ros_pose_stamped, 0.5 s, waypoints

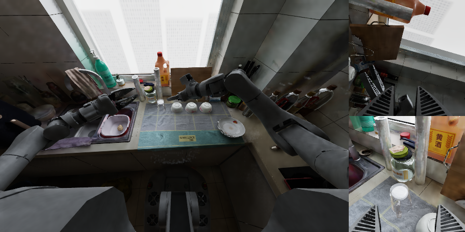R 603 32 202, 55 55 -63, 68 -73 -4, 91. L 491 245 319, 65 -76 5, 17 21 96, 33. Base. Head 0 50. Camera 50 25 650, 64 0 -77, 1 -100 0
right_pose: {position: {x: 0.6030, y: 0.0325, z: 0.2020}, orientation: {x: -0.842, y: -0.323, z: -0.394, w: 0.176}}
right_gripper: {position: 0.0906}
left_pose: {position: {x: 0.4914, y: 0.2447, z: 0.3195}, orientation: {x: 0.610, y: 0.321, z: 0.158, w: 0.707}}
left_gripper: {position: 0.0327}
base: {forward: 0.0000, left: 0.0000, turn_left: 0.000}
head: {pan: 0.000, tilt: 0.867}

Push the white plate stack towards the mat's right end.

right_pose: {position: {x: 0.5989, y: -0.1195, z: 0.1603}, orientation: {x: -0.863, y: -0.251, z: -0.395, w: 0.192}}
right_gripper: {position: 0.0928}
left_pose: {position: {x: 0.4916, y: 0.2448, z: 0.3195}, orientation: {x: 0.610, y: 0.321, z: 0.158, w: 0.707}}
left_gripper: {position: 0.0341}
